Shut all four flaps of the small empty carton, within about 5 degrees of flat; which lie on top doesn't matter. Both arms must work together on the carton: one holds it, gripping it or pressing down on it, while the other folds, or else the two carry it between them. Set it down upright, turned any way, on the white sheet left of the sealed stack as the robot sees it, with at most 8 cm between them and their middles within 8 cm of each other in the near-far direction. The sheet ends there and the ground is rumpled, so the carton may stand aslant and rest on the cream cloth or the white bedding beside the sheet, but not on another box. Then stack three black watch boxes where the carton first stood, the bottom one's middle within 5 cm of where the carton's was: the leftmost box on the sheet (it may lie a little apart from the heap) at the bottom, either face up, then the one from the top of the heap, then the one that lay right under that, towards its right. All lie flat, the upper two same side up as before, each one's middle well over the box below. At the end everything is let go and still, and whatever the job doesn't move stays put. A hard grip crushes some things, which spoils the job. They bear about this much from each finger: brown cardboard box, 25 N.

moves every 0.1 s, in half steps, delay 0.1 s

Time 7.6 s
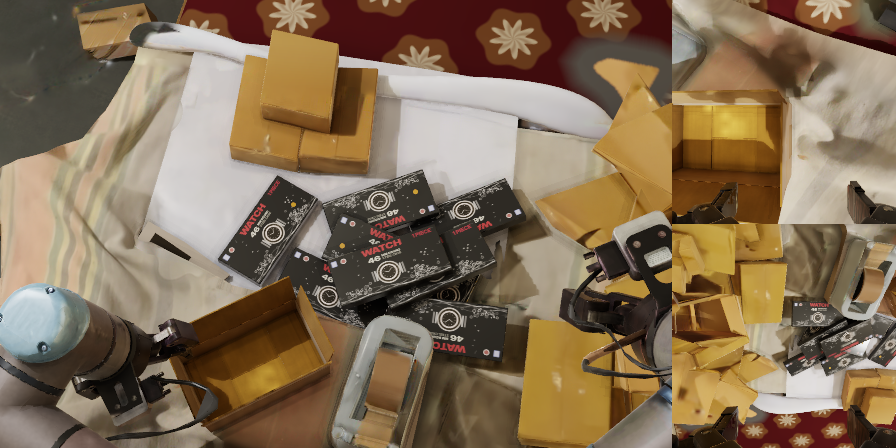C568 R570685308504588547401498512087 L442762308515599508412517456087

R491518519495494504500
R479540542491488505500
R462568568483480507500
R436600594477472507500
R403634616471464507500
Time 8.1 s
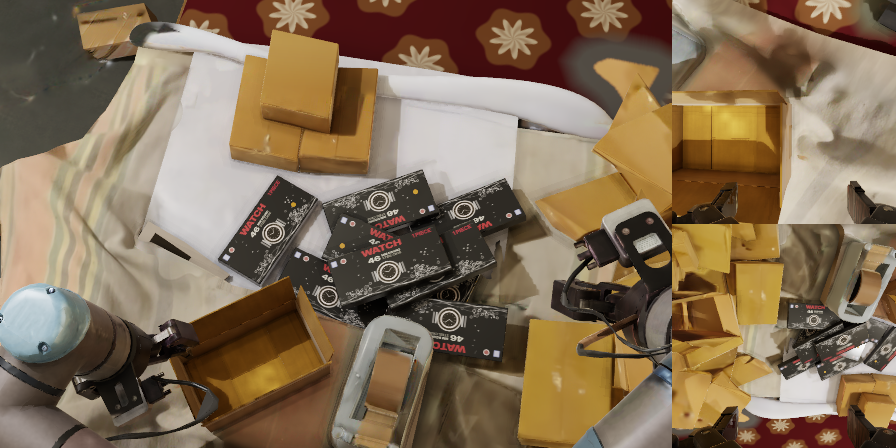C568 R567690314499590543400496506087 L442762308515599508412517456087

R367666629464458504500
R384636601471466502500
R354658599469464501500
R322678590467460495500
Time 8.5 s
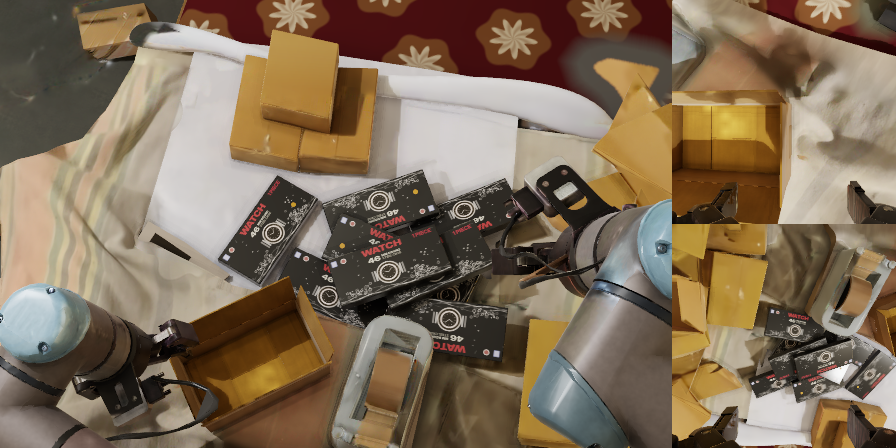C568 R556706326492595531400494493087 L442762308515599508412517456087

R351646567474468495500
R319668558471464492500
R295684542471462488500
R333650526478470490500
